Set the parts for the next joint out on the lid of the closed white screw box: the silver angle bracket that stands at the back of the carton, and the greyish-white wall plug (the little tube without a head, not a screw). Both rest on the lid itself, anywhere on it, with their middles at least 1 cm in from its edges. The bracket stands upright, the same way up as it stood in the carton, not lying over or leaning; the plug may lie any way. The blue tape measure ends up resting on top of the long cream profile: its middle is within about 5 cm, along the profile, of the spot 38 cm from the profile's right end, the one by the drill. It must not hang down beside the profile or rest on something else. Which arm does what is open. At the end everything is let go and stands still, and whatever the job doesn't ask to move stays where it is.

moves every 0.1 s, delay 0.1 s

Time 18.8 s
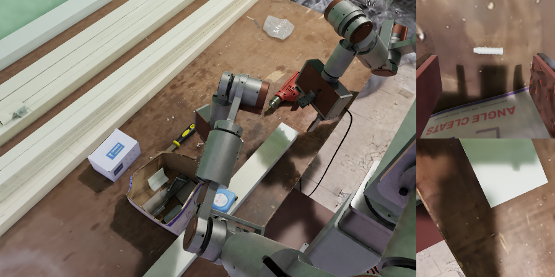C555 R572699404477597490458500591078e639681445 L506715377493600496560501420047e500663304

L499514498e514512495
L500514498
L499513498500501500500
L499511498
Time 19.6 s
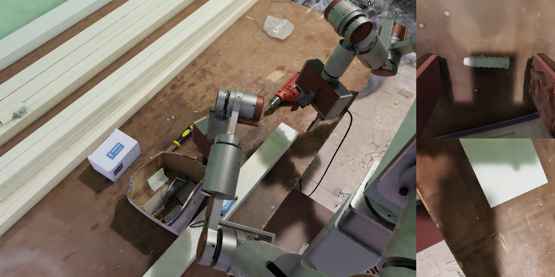C555 R572699404477597490458500591078e639681445 L504726375492600495560501420047e506669300

L500505500
L500504500
L500503499e508504499
L500502499e508505499
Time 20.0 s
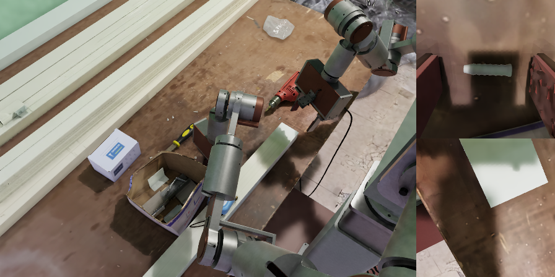C555 R572699404477597490458500591078e639681445 L504727376492600495559501419046e506669300

L501502500
L501501500500500500460
L500500500500500500460
L500500500500500500473
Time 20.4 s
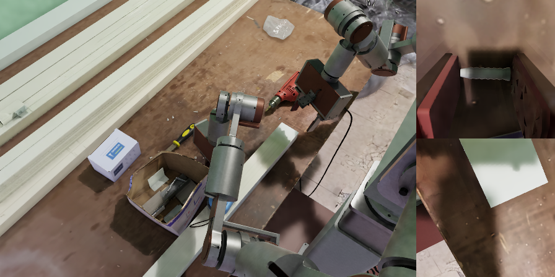C555 R572699404477597490458500591078e639681445 L504728375492600495559501419027e508670300

L500500500500500500477
L500500500500500500477
L500500500500500500477
L500494500
L500488500
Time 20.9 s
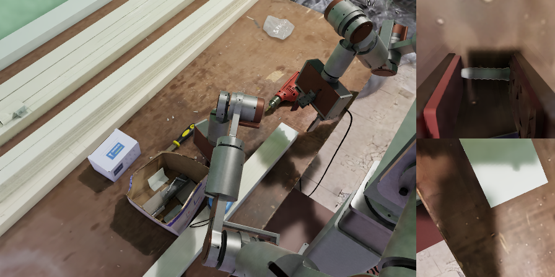C555 R572699404477597490458500591078e639681445 L504728375492600495559501419023e508670300

L500486501
L500486501
L500486500
L500486500
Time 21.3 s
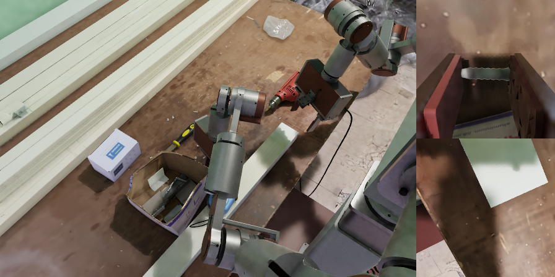C555 R572699404477597490458500591078e639681445 L505723375492600495559500419023e508669301

L500489500
L500495500
hold
hold
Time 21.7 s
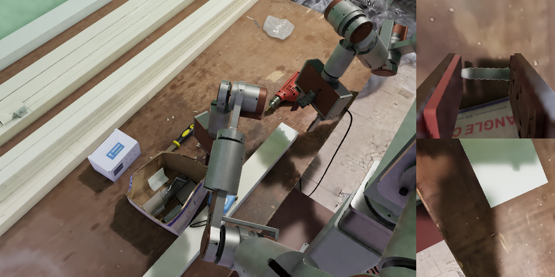C555 R572699404477597490458500591078e639681445 L505719375492600495559500419023e507668302

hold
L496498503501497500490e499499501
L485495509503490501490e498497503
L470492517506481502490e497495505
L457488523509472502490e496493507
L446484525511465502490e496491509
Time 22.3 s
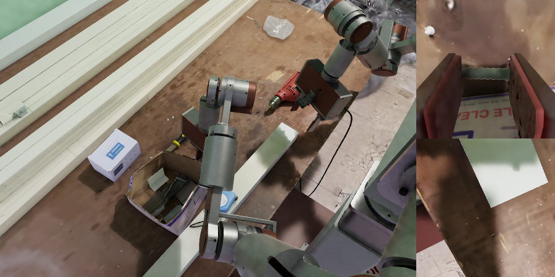C555 R572699404477597490458500591078e639681445 L498717379492600498571505430023e507667303

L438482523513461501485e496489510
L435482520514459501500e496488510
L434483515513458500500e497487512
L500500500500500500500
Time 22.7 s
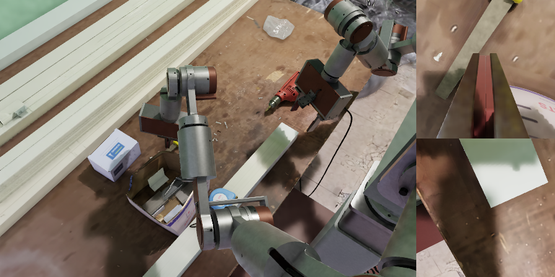C555 R572699404477597490458500591078e639681445 L468709389486598512599515493000e505662307

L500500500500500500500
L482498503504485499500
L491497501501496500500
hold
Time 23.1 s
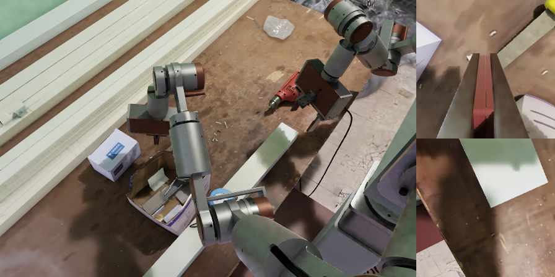C555 R572699404477597490458500591078e639681445 L463707390485598514599515504000e505661309

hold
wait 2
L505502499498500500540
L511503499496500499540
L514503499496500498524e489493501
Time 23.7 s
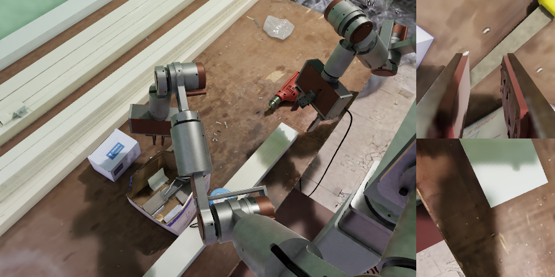C555 R572699404477597490458500591078e639681445 L466709390486598512599514503027e505661310

L514503499496500498500e484492499
L511504498495500498500
L512504499495500498500
L510503499496500498500
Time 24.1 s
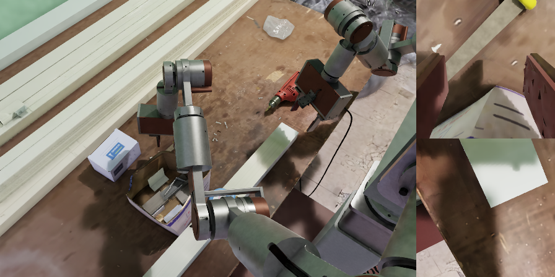C555 R572699404477597490458500591078e639681445 L471710389489599505599511502040e502658311

L511502500497500498500e487491501
L512503499496500498500e485489500
L511504498495500498500
L513503499495499498500
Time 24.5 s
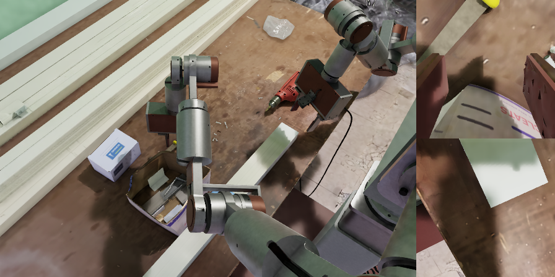C555 R572699404477597490458500591078e639681445 L477712389492600499600508501040e500654313

L513503499496500498500
L512502500496500499500e491490503
L511503499496500499500e488488503
L504501499
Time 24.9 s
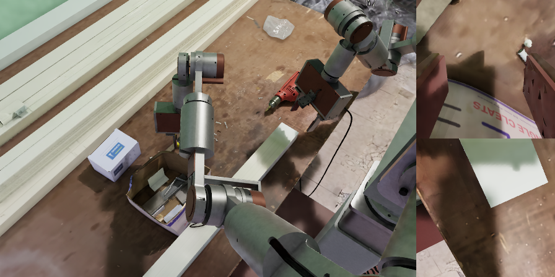C555 R572699404477597490458500591078e639681445 L484713389495600492600505501040e500651316

L505502499498500499500
L508502499498499498500
L508502500498499499500e494491503
L507502500497500499500e492489504
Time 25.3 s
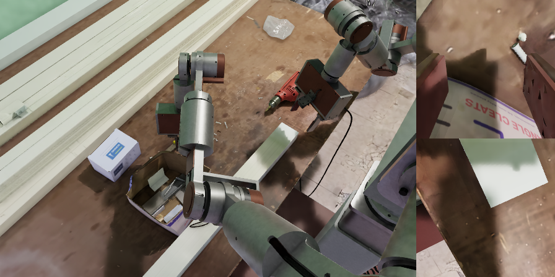C555 R572699404477597490458500591078e639681445 L486714388497599489600504501040e499649317

L505501499
L505501500498500499500
L505502499
L505501500
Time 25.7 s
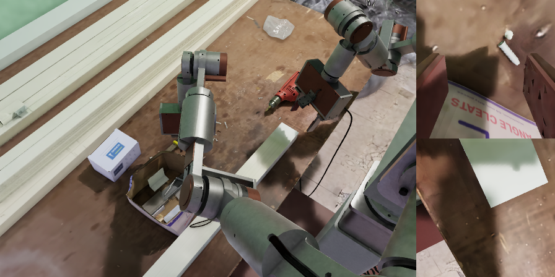C555 R572699404477597490458500591078e639681445 L488715388498599485600503501040e498647319

L504501500499500499500
L504501500e497493504
L504500500498500500500e497493503
L502500499
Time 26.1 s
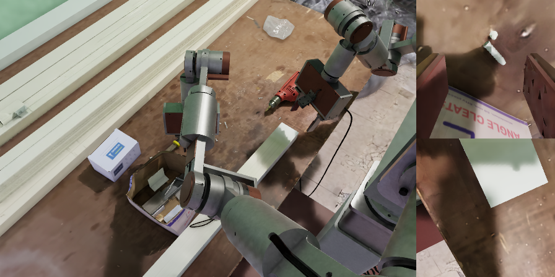C555 R572699404477597490458500591078e639681445 L490715388499599484600501501040e498646320

L502501500
L502501500499500499500
L502500500
L503500500
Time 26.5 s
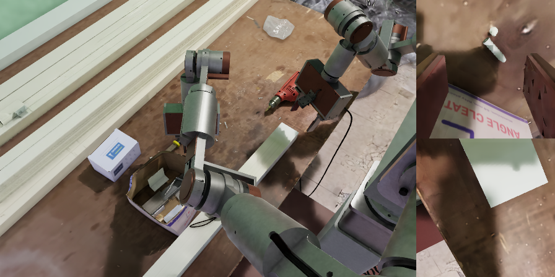C555 R572699404477597490458500591078e639681445 L490716387499598482600501501040e499644320

L503501500
L502501500499499500500
L502500500
L502500500499500499500
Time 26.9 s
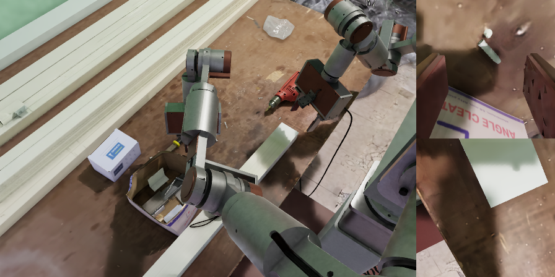C555 R572699404477597490458500591078e639681445 L491716388499598482600501501040e499644321

L503501500
L503501500
L502500500
hold
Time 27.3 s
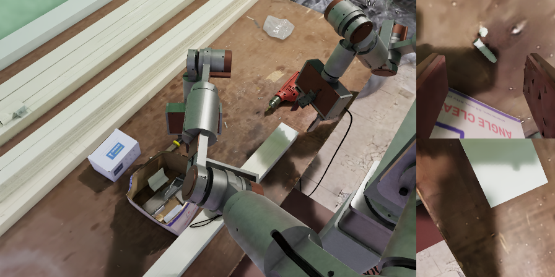C555 R572699404477597490458500591078e639681445 L492716388500598480600500501040e500644322

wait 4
L501505498499500500495
L501509496500500500495
L501509495
L500509496
L500508496
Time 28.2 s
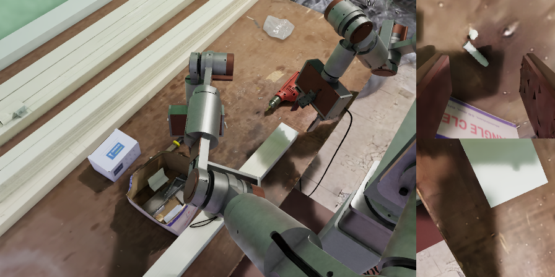C555 R572699404477597490458500591078e639681445 L494718387501598481600500501036e500646321

L500507497
L500507497501499500500
L500505497
L500505497
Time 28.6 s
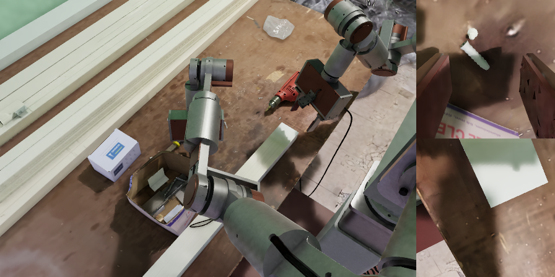C555 R572699404477597490458500591078e639681445 L494721386501598481600500502036e500648319

L500503499
L500503499
L500504500
L500504500
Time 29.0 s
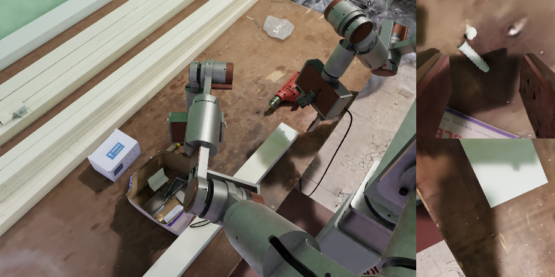C555 R572699404477597490458500591078e639681445 L494723385501598482600500502036e500649318

L500504500
L500503500
L500503500
L500503500
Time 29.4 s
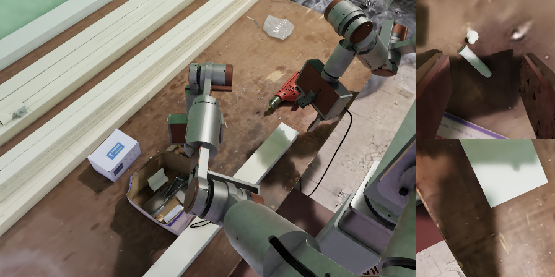C555 R572699404477597490458500591078e639681445 L494724385501598482600500502036e500649318

L500502500
L500502500
hold
L500501500
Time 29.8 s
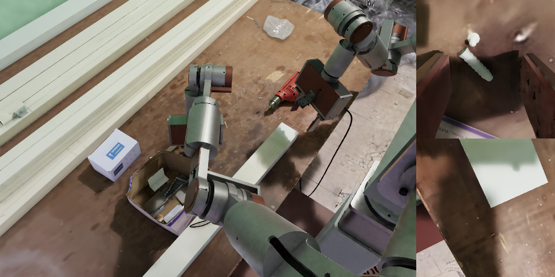C555 R572699404477597490458500591078e639681445 L494725385501598482600500502036e500649318

L500502500
L500503500
L500502500
L500502500
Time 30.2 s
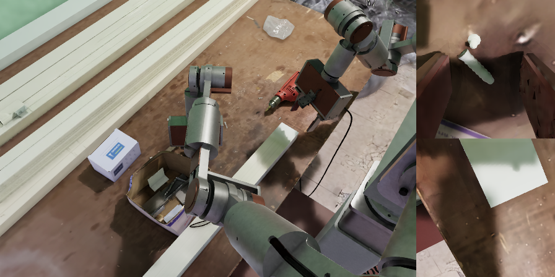C555 R572699404477597490458500591078e639681445 L493726385501598482600500503036e501650318

L500503500
hold
hold
L499501500
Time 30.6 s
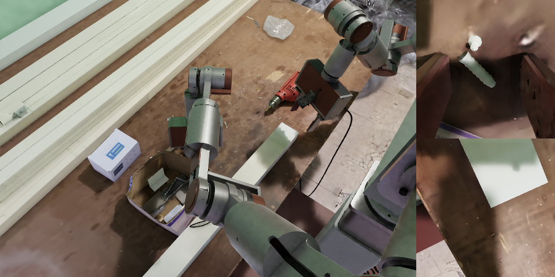C555 R572699404477597490458500591078e639681445 L493727385500598481600500503036e501650318

L499501500500500500464
L500500500500500500464
L500500500500500500484
hold
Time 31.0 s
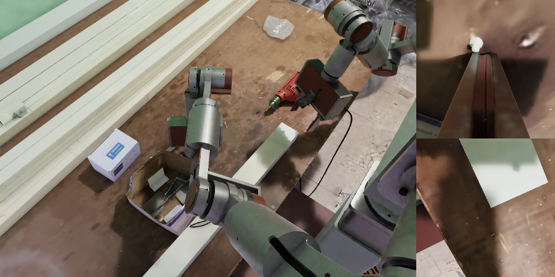C555 R572699404477597490458500591078e639681445 L493727385500598482600500502000e501650318

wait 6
L500497500
L500494500
L500490500500500500540
L500487500500500500540
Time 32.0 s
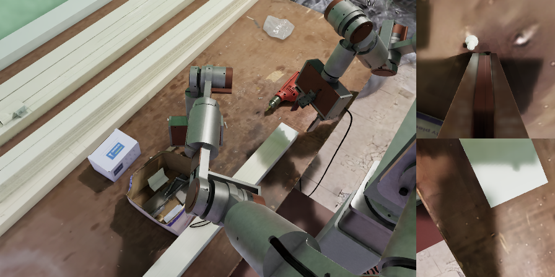C555 R572699404477597490458500591078e639681445 L494726385501598481600500502008e501650318

L500486500500500500533
L499486500500500500511
L500486500
L500486500
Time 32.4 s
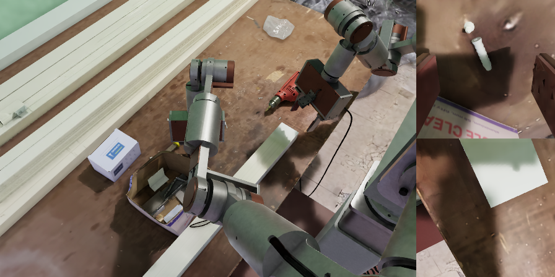C555 R572699404477597490458500591078e639681445 L494720385500598481600500501049e500649318

L499487500
L499491500
L500497500
hold
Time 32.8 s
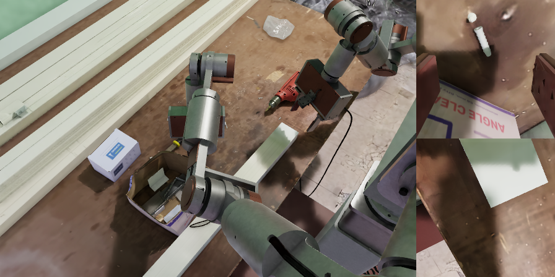C555 R572699404477597490458500591078e639681445 L494716385500598481600500501049e499648318

hold
hold
L501505500502502500482
L502510499504504500482
L502511498504504500494
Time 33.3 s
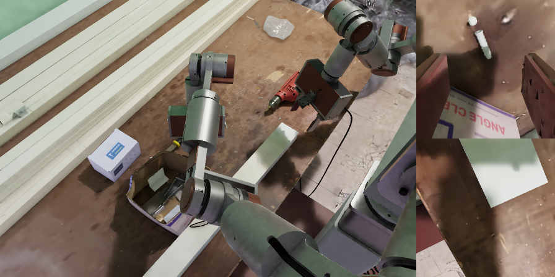C555 R572699404477597490458500591078e639681445 L494716385500599484600500500036e498649317

L501508498502503500500
L501507498502503500500
L501507499503503500500
L501508498503503499500
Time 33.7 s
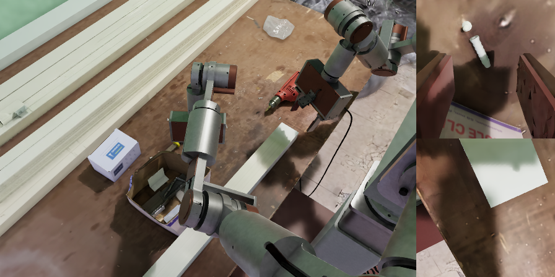C555 R572699404477597490458500591078e639681445 L495720385500599488600500495033e498653313

L501507498503503500500
L501506499502503500500
L501504499
L500504500e506506499
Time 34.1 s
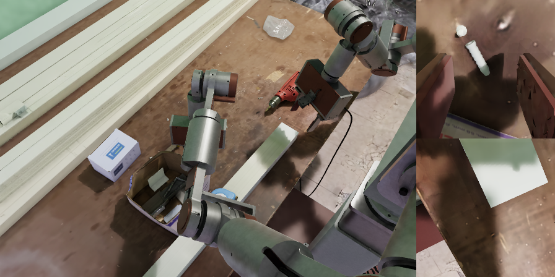C555 R572699404477597490458500591078e639681445 L495722384499600492600500491033e497655310

L500504500e507506500
L500505499
L500504500
L500503500
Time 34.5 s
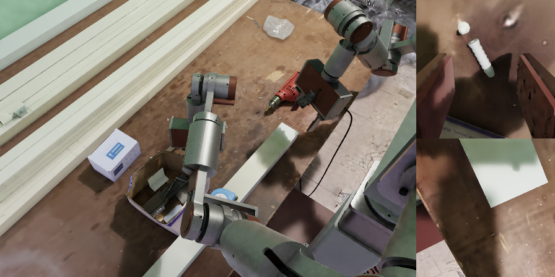C555 R572699404477597490458500591078e639681445 L494725383499600492600500491033e498657309

L500503500
L500503500
L500503500
L500503500
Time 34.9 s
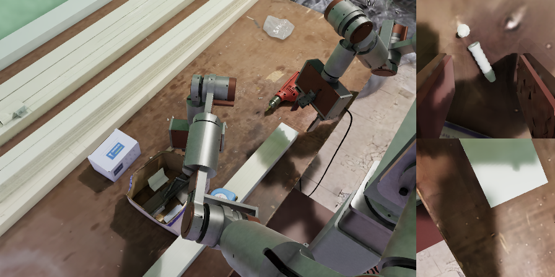C555 R572699404477597490458500591078e639681445 L494726383499600492600500491033e499657309

L500502500
L500501500
L501502500
L501503500
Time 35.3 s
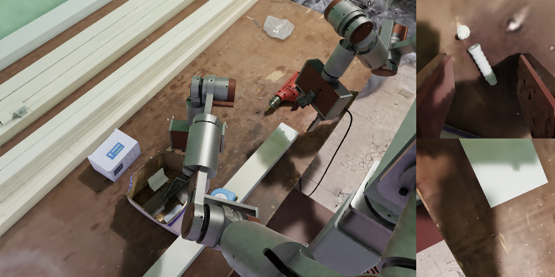C555 R572699404477597490458500591078e639681445 L494727383499600492600500491033e499658309

L500502500
L500502500
hold
L500501501
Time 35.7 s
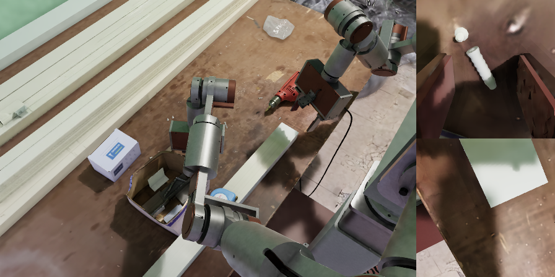C555 R572699404477597490458500591078e639681445 L494728383499600492600500491033e499658309

L500502501
hold
L500501500
Le504503500
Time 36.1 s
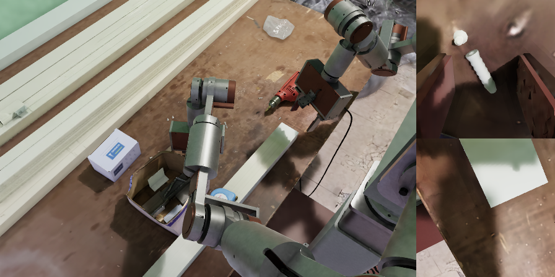C555 R572699404477597490458500591078e639681445 L494728384499600492600500491033e499658309

Le504503500
hold
hold
hold
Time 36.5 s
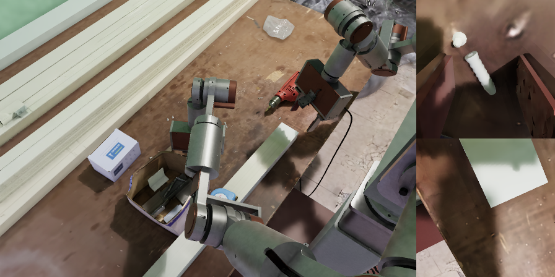C555 R572699404477597490458500591078e639681445 L494728384499600492600500490032e500658309

hold
L500500500500500500468
L500500500500500500468
L500500499500500500487
hold
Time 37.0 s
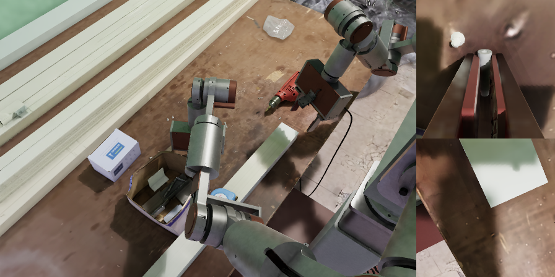C555 R572699404477597490458500591078e639681445 L495728384499600492600500490005e500659309

hold
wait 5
L500494500
L500488501
L500487501
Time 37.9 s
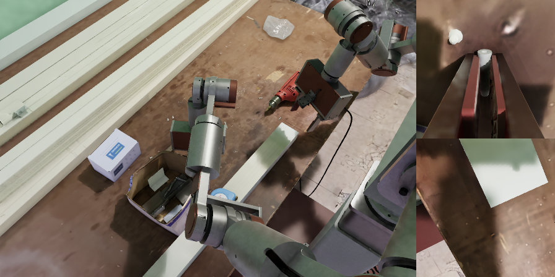C555 R572699404477597490458500591078e639681445 L495727383499600491599500490005e500658309

L500486500
L499486500
L499486500
L500490500
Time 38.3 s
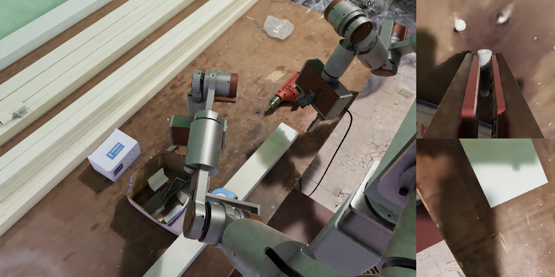C555 R572699404477597490458500591078e639681445 L495721383499600491599500490005e499657310

L500490500
L500488500
L500487500
L500486500
